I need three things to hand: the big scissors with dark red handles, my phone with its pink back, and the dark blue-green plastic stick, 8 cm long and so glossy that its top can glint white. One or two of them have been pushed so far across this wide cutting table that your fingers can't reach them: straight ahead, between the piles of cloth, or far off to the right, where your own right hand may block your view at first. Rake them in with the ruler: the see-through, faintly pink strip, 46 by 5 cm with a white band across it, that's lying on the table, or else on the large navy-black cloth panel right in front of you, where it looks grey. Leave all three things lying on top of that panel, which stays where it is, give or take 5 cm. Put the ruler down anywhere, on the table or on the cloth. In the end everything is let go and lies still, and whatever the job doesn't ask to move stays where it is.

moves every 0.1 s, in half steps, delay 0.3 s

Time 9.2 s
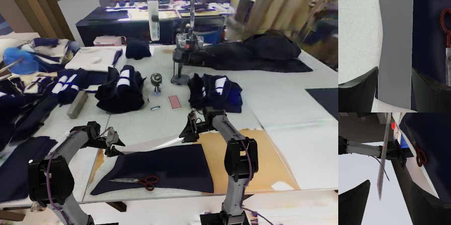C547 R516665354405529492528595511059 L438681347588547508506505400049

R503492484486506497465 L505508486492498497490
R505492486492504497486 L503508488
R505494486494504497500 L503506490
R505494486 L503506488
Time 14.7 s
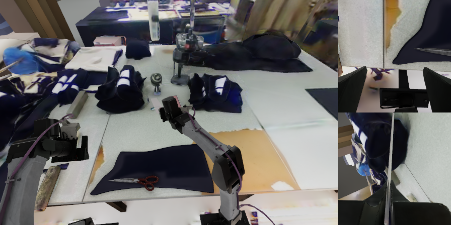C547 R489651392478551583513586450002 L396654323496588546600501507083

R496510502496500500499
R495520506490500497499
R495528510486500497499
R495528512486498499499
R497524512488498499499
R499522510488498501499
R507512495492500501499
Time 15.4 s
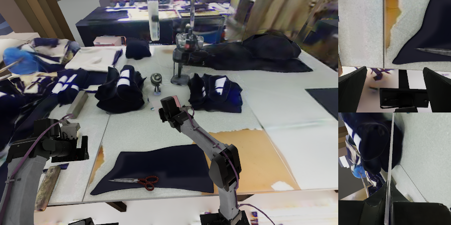C547 R488655393480556580516583446002 L396654323496588546600501507083

R512508475494498501499
R522508462494498501499
R527506448494498501499
R532498433492496499499
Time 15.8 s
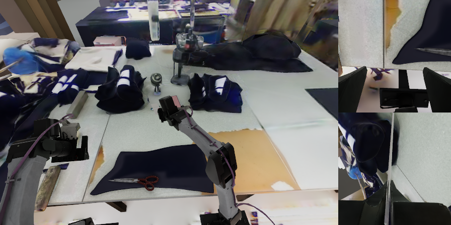C547 R487657394480559578517581443002 L396654323496588546600501507083

R533496425492494499499
R534494413492492499499
R535492407490490499499
R537492403490490499499
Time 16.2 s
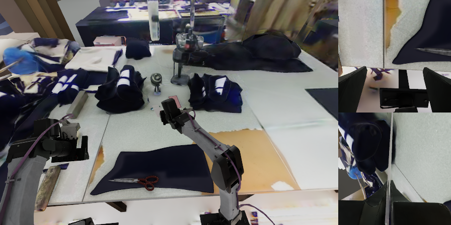C547 R490657389480560577516580442002 L396654323496588546600501507083

R539494403488490499499
R541496403488488499499
R543498403490488497499
R543502403490488497499
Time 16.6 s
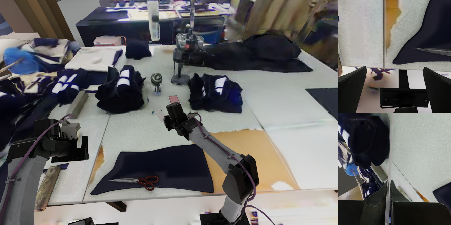C547 R496654376478562575518578440002 L396654323496588546600501507083

R545504404490486497499
R547506404490486497499
R547508404492486495499
R551508406492486495499
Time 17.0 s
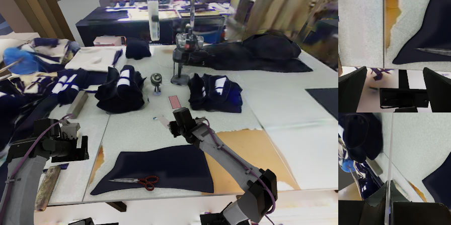C547 R503651363476565572520576438002 L396654323496588546600501507083

R550510408492486495499
R552508412490484495499
R554508415490486495499
R553508420490486495499
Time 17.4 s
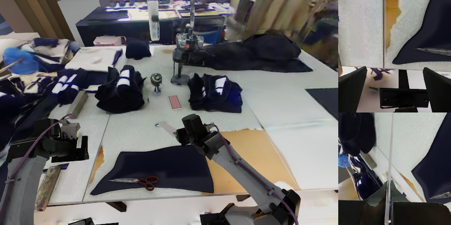C547 R511649349474567570523574437002 L396654323496588546600501507083

R555506427488486495499
R548504436487486493499
R541502443487486493499
R535496451487486493499
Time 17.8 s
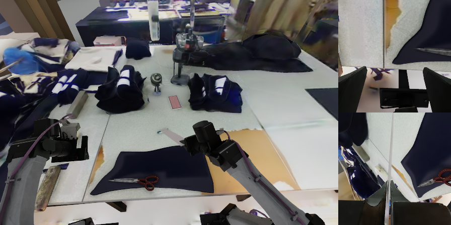C547 R518647336471569566528572436002 L396654323496588546600501507083

R534490455487488493499
R518498478500490500499
R502508500511490507499
R498512504519492510499
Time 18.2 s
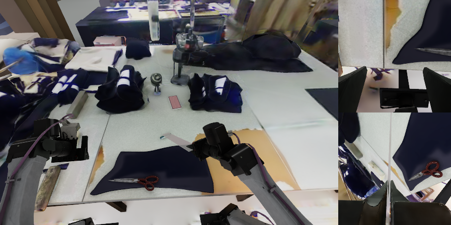C547 R525644329470574561532568434002 L396654323496588546600501507083

R502512496519494510499
R517490471519496510499
R526472452521498510499
R524478460515498507499
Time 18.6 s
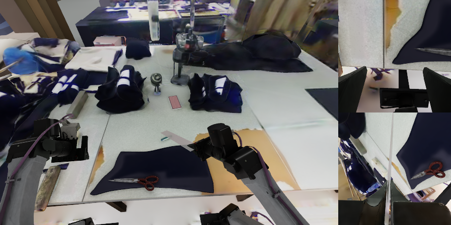C547 R525642330466567566531574440002 L396654323496588546600501507083

R514498477506498503499
R507516493
R502526498496498496499
R502524498
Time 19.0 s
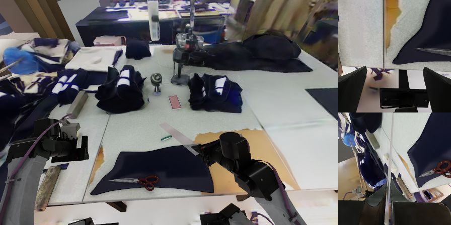C547 R528635324461555574526583451002 L396654323496588546600501507083

R504524496
R502516496
R502506496
hold
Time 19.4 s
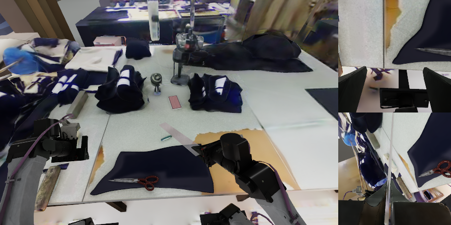C547 R528637324461556573526583450002 L396654323496588546600501507083

hold
hold
hold
hold
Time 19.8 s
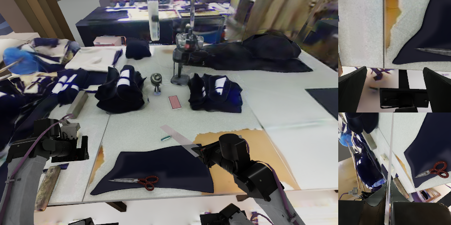C547 R528639324462558572528582450002 L396654323496588546600501507083

R503504560504488502499
R505506621510476505499
R500520655510468503499
R484538649504460502499
R475528642510472505499
R475504644517488508499
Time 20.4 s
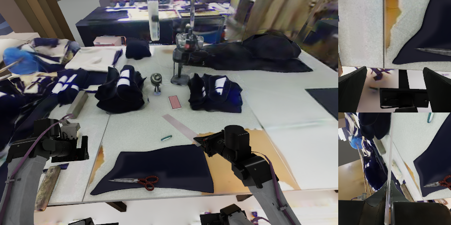C547 R532637339461551577525586455002 L396654323496588546600501507083

R474496650519506508499
R481510661513520509499
R487524667509530509499
R490528672507538511499
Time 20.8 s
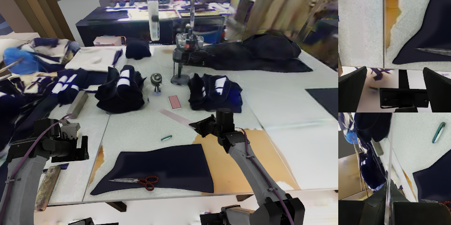C547 R530648367453548574528587461002 L396654323496588546600501507083

R486526673509540511499
R482522675509540511499
R485524643503534506499
R488526609498530504499
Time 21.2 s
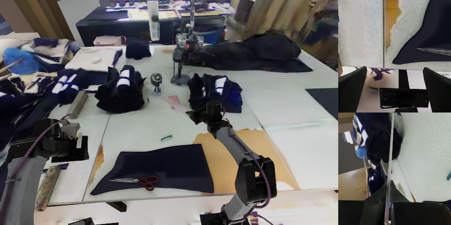C547 R529654391460543581522590463002 L396654323496588546600501507083

R490504563498520504499
R489486533502512504499
R486476517504508504499
R485478513504504504499
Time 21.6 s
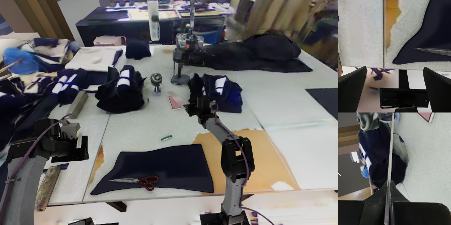C547 R527664415474542587515591461002 L396654323496588546600501507083

R483480511504504504499
R483482511
R485488507
R491496505
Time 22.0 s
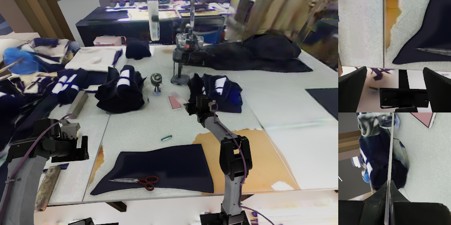C547 R528664418477542588513591460002 L396654323496588546600501507083

R498504502
R500506502
hold
hold
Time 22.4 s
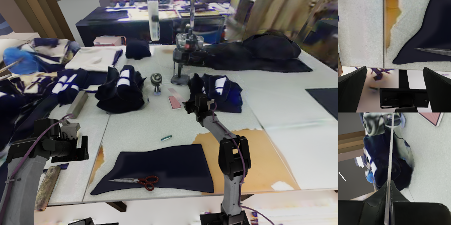C547 R526661419477540589511592461002 L396654323496588546600501507083

hold
hold
hold
hold
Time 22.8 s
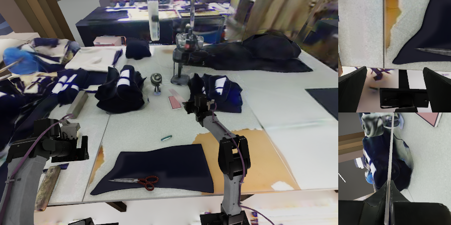C547 R526662419478541589511591460002 L396654323496588546600501507083

hold
R500508500492500497499
R500518500484500497499
R500522502480500494499
R500524502480500494499
R500522504482500494499
R500528502480500494499
R505528490480500494499
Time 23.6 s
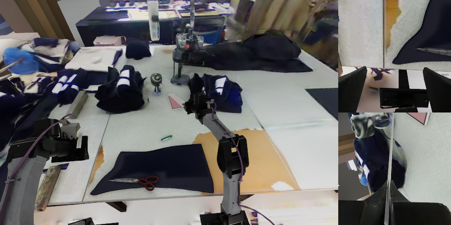C547 R526665418479550584513586451002 L396654323496588546600501507083

R508526477480500494499
R511524467480500494499
R512516461480500494499
R517502449480500494499
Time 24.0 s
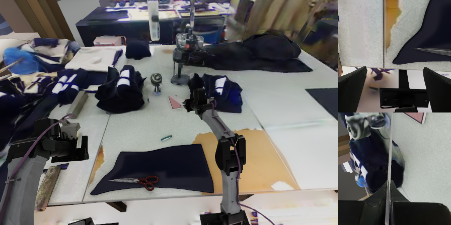C547 R526662419480556581514583446002 L396654323496588546600501507083

R520494438480500494498
R523490428478498494498
R525492424478498494498
R527492420480498494498
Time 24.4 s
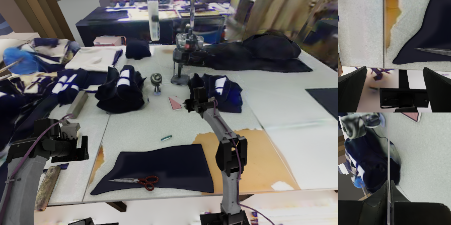C547 R526661416480560578515580442002 L396654323496588546600501507083

R529496420480498494498
R530500416480498494498
R530502414482498494499
R532508411482498494499
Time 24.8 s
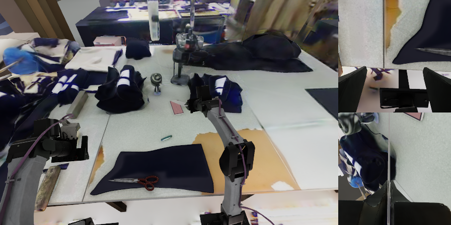C547 R529654405481566573516575436002 L396654323496588546600501507083

R532510409482496494499
R535512407484496495499
R535516407484496495499
R537518407486498495499
